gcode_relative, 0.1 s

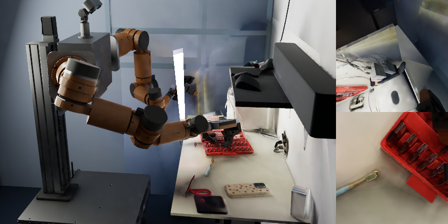R 603 -18 22, 7 -3 -100, -98 -16 -7, 12, tips -96 -82 140, -87 -100 140, -55 -105 134, -38 -91 41, -19 -109 34. L 427 506 133, 93 -2 -36, -10 95 -30, 151, tips -94 46 167, -183 207 116, -159 231 111, -37 91 43, -19 109 34. Camera 519 -1836 857, -10 93 -34, 99 11 0

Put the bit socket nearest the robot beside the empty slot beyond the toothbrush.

T1 G91 G1 X-0.1 Y-0.1 Z0.6 A0.0 B0.0 C0.0 S11.1
